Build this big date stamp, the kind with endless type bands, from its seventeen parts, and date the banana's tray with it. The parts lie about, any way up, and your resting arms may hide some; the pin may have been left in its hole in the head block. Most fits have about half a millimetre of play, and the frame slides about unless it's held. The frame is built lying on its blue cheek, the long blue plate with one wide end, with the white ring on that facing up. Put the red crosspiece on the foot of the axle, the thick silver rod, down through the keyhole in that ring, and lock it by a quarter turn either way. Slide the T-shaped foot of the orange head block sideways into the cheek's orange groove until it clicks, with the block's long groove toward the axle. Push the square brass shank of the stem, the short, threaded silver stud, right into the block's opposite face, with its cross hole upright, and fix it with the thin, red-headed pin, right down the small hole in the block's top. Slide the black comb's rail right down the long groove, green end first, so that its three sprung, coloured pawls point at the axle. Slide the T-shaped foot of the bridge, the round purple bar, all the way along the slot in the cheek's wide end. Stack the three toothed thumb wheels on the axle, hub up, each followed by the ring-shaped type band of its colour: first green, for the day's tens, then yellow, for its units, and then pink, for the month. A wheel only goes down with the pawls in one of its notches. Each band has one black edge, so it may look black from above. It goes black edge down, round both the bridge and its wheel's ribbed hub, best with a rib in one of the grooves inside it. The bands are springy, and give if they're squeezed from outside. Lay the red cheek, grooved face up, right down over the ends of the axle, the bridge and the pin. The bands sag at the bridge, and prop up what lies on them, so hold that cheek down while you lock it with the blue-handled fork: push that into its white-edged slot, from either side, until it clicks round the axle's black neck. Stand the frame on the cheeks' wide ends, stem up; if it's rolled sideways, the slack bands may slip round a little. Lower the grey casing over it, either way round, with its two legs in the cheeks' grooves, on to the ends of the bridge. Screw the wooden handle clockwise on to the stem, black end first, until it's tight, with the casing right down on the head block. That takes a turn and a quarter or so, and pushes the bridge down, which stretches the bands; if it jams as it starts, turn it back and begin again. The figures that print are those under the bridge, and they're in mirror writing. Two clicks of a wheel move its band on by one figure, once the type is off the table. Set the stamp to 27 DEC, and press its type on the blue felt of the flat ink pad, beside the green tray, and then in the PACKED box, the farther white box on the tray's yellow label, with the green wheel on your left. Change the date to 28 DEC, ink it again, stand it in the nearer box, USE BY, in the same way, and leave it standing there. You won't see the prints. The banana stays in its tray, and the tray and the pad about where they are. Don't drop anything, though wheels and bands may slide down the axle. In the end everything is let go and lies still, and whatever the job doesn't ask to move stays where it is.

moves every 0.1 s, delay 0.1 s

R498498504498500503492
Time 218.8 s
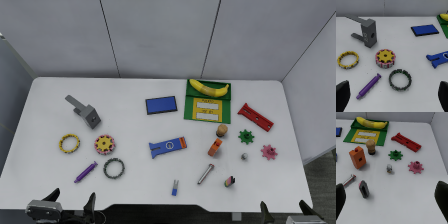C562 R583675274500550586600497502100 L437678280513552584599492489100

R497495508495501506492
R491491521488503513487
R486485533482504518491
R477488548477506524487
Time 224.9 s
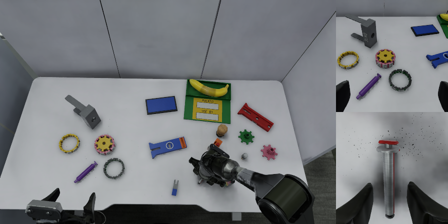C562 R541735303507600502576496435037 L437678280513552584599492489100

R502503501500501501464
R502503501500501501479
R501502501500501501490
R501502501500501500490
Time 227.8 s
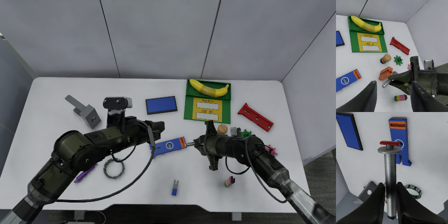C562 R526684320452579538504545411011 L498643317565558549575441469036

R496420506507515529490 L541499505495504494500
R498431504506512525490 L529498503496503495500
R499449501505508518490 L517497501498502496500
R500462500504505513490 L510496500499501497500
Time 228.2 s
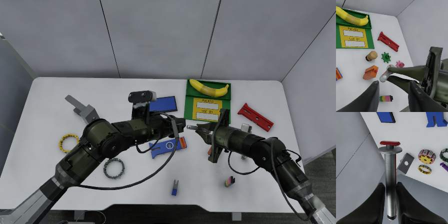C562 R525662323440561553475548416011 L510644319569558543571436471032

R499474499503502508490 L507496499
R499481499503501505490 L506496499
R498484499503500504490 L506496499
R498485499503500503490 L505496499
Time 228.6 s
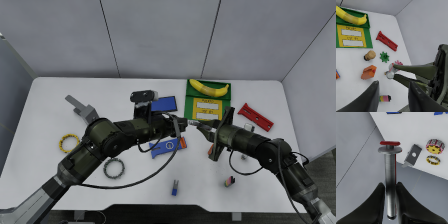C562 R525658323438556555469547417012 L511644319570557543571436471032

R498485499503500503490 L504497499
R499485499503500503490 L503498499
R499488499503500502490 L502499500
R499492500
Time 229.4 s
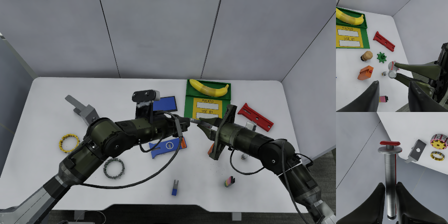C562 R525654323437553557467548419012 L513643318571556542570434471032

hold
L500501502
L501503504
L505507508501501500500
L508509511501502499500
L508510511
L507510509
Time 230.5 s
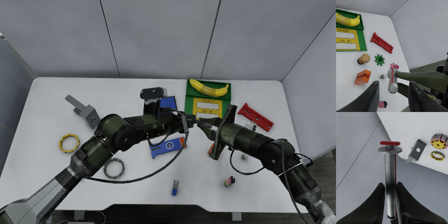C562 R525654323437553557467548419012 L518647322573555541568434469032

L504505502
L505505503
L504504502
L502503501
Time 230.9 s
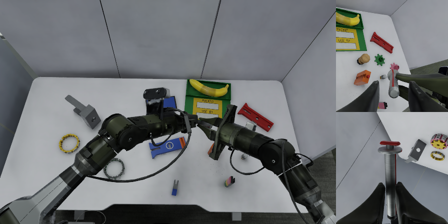C562 R525654323437553557467548419012 L519649323572555541568434469032

L500501500501501500468
L500500500501501500468
L499500500501501500482
L499501500500501500489
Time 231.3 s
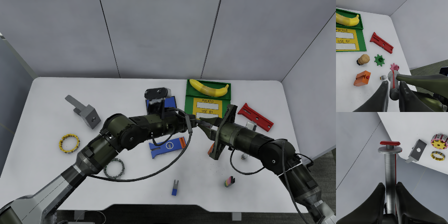C562 R525654323437553557467549419012 L520649323573555541568434469012

L499501500500501500489
L499501499500500501489
hold
hold
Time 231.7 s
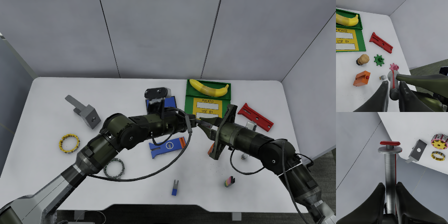C562 R525654324437553557467549419012 L520649324573555541568434468011

hold
hold
R499501500499500500514
R500501500499500500514
R500501500500500500511
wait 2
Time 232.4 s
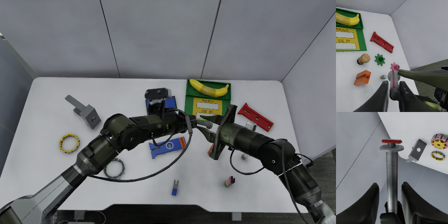C562 R525654323437553557467549419024 L520649323573555541568434468011

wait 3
R503500498
R505498495
R510494491
R513490487
R515490487
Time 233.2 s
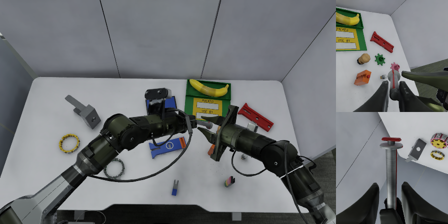C562 R526652322437552557467549419024 L520649323572556541568434468011

R514491487
R510495492
R506497495
R503499498
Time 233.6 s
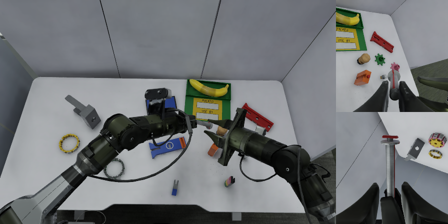C562 R530650318437553557467549419024 L520649323572556541568434468011

R502499499
R502499499
R502499499
R501499499
hold
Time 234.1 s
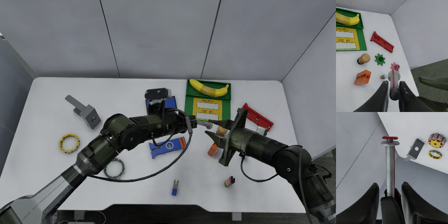C562 R530650318437553557467549419024 L520649323572556541568434468011

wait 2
R505502500501499497500 L500507502499500502490
R510505500503498493500 L501515504497499504490
R524512500508496484500 L499538510492497512490
R536519500512495475500 L498559516488495518490
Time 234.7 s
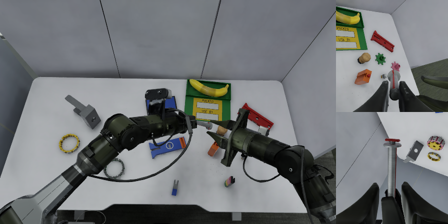C562 R532650318438554557470551419024 L520651323571557540570435469011

R546525499514493469500 L494572519486493523490
R549528498513492466500 L492575519486492524490
R554530495512490462500 L486578519486489527490
R558531492512489459500 L481581519487488530490
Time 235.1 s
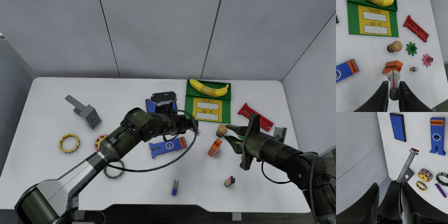C562 R546657317452563561495567426024 L517673329551578535586451484011

R562531488510488457500 L476578517489486530490
R563531486507487456500 L473573516491486530490
R557527485504488460500 L475558513494488525490
R550523485502489464500 L478546510496490521490
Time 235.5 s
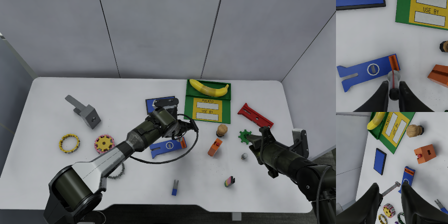C562 R568666312478575563540566436024 L507700335514595529599484504012

R543519485500490470500 L486531505498493514490
R538517486499491473500 L494522502499496509490
R528513489498494480500 L500516500500498505490
R520509492498496486500 L502513499500500503490
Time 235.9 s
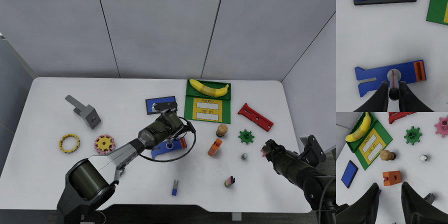C562 R580671307494579561563550441024 L503708336501596528599496510012

R512506496499498492500 L502510499
R506504498499499495500 L502509499
R503503500499499497500 L501508499
R502502500 L501507498
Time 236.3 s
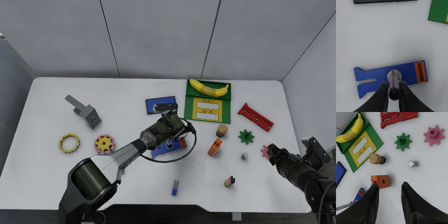C562 R583672306497580560566547441024 L504709336500596528599497510012

R502502500 L501507498
R501502500 L501506498
R501502500 L501506499
L501505499
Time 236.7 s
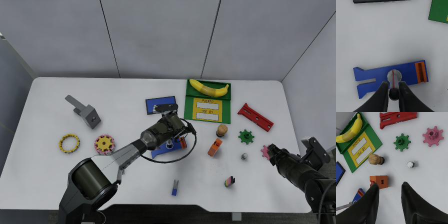C562 R583672306498580560567546441024 L504710336500596528599497510012

L500503499
hold
hold
hold
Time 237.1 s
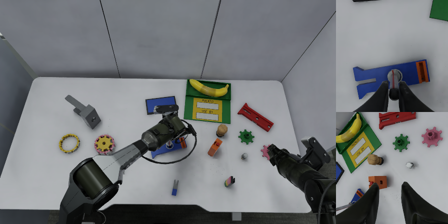C562 R583672306499580560567545441024 L504711336499596528600498509012

hold
L502502498
L503504496
L503504496
L501504498
L500505500
L499505500
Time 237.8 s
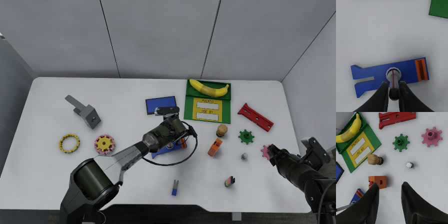C562 R583672306499580560567545441024 L505712335499596528600498509012

L499504500
L500502500
L501501501
L501501500
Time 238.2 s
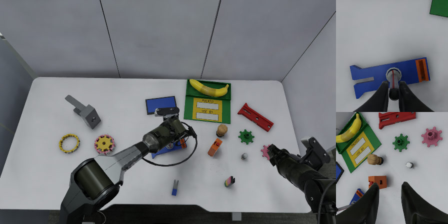C562 R583672306499580560567545441024 L504713334499596528600498509011

L501501499
L500500500
L498500500
L497501501
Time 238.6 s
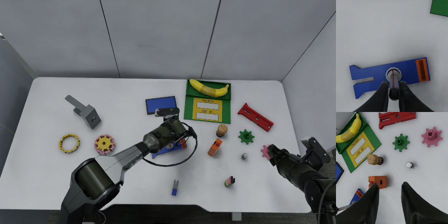C562 R583672306499580560567545441024 L505714334499596528600498509012

L496501502
L497501502
L498500502
L499501501
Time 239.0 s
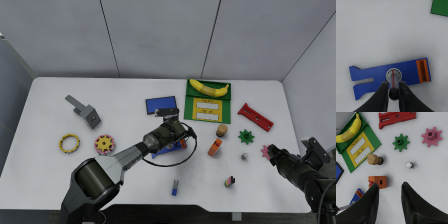C562 R583672306499580560567545441024 L504714335499596529600498509012

L500503500
L500504500
L500505500
L500504500
L499502500
hold
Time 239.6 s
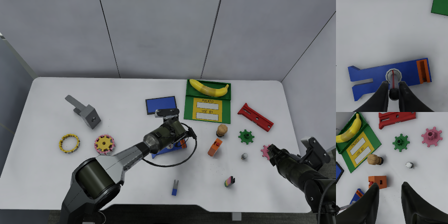C562 R583672306499580560567545441024 L504715335499596529600498509011

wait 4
L499501501500501500490
L499501501500511500490
L499501501500520500490
L501501501500533501490
L501500501500539501490
L501500501500544501490
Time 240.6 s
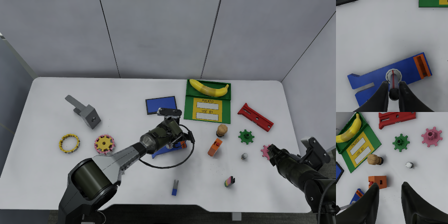C562 R583672306499580560567545441024 L505715335506596528599498485011

L501500500500546500490
L500501499500547501490
L500501498500547501490
L500501497500547501490
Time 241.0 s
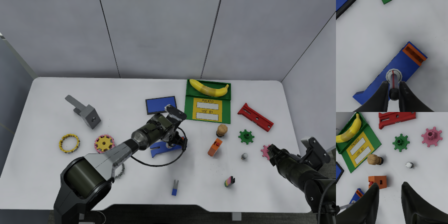C562 R583672306499580560567545441024 L505715336519596522579499439012

L500501497499547501490
L500501496499546501490
L500501496499545501490
L499501496499536501490
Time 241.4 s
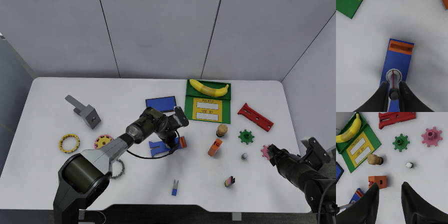C562 R583672306499580560567545441024 L505715337527596511539500408012

L499501497498527501490
L499501498498515501490
L499501498498508501490
L499501498498503500490
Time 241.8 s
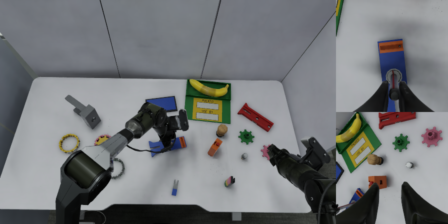C562 R583672306499580560567545441024 L506715337528596504512500401012

L499501498
L499501499
L499501498
hold
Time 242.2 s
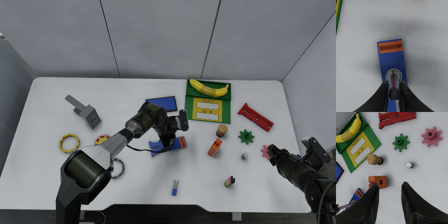C562 R583672306499580560567545441024 L506715337529596503511500401012

hold
hold
hold
hold
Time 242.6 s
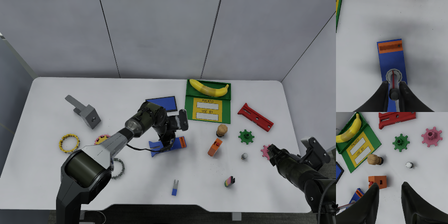C562 R583672306499580560567545441024 L506715337529596502511499401012

hold
R497501503500496499507 L500500499
R495503506499493497507 L501500498500501500490
R488509512497483492510 L501499499
R483514518495476489506 L501499499501500500490
R477519524493467486509 L501499499501500500514
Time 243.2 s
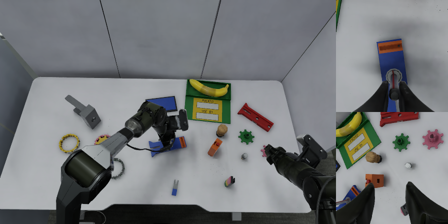C562 R582674308497582557576539448035 L506715337529596502510499401012

R474520527493462484507 L501499500501500500514
R472523527494459484510 L500499500501500500511
R471526526495458485507 L501498501
R470529524495457486510 L500493501
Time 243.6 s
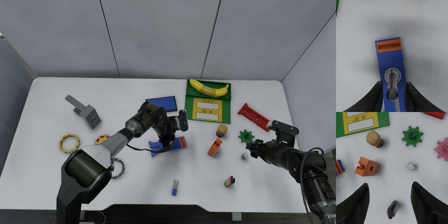C562 R575683316490589545596520482047 L505716336528596501510498401024

R469530523496457487507 L498489501
R469533520496456488509 L494479501
R469534518497456489506 L491469501
R470535515497458491510 L483461502503497500500
